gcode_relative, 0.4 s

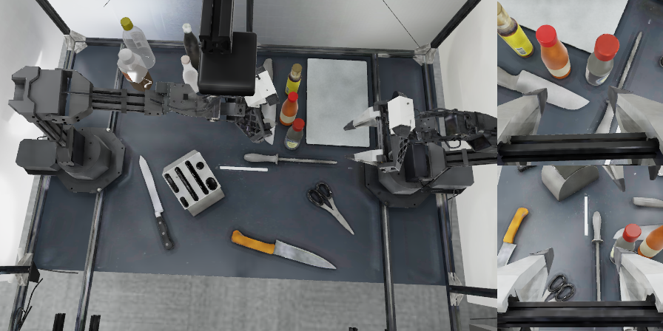R 1 -244 298, -1 81 -58, 100 1 0, 62. L 100 -59 208, 28 -63 -73, -92 -40 -1, 61. Camera -267 -27 1037, 26 1 -96, 5 -100 0

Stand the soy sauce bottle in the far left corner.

T2 G91 G1 X-6.8 Y-17.6 Z-3.4 A0.1 B-0.2 C-0.3 S61.8
